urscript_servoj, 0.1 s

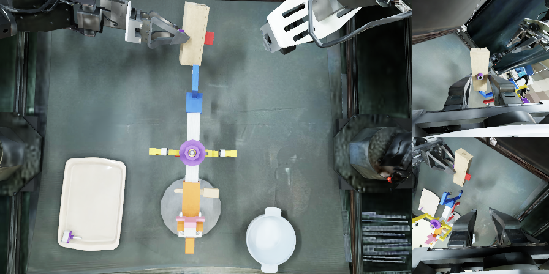R joints -32 -7 -1 3 82 30, 186 -139 282, 11 25 -96, 50 -85 -17, 29. L joints 47 13 28 70 -53 -100, 238 19 175, -4 -98 -21, -59 -15 79, 37. Camera -3 -2 699, 7 -5 -100, 0 -100 5
servoj([-0.5608, -0.1183, -0.0245, 0.0450, 1.4230, 0.5188]) # right
rq_move(149) # right
servoj([0.8260, 0.2252, 0.4935, 1.2147, -0.9215, -1.7369]) # left
rq_move(117) # left

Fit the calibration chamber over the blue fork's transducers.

servoj([-0.5212, -0.1369, 0.0208, 0.0273, 1.3999, 0.3679]) # right
rq_move(150) # right
servoj([0.8884, 0.2235, 0.5302, 1.2572, -1.0328, -1.5530]) # left
rq_move(255) # left
